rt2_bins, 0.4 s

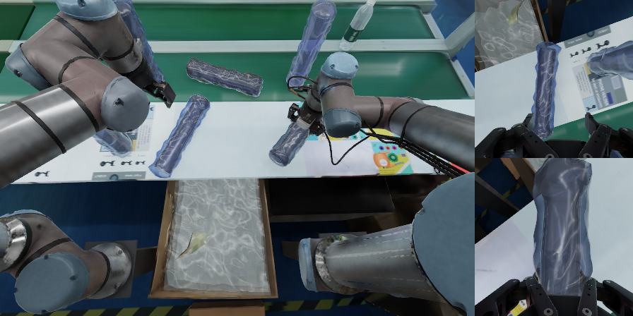R 448 -276 67, 0 0 -100, 63 78 0, 62. L 470 211 221, 10 -3 -99, 33 94 1, 88. Camera 76 -8 743, 36 -4 -93, -3 -100 3

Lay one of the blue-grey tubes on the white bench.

0 128 128 128 128 128 128 192 119 108 65 132 142 117 0
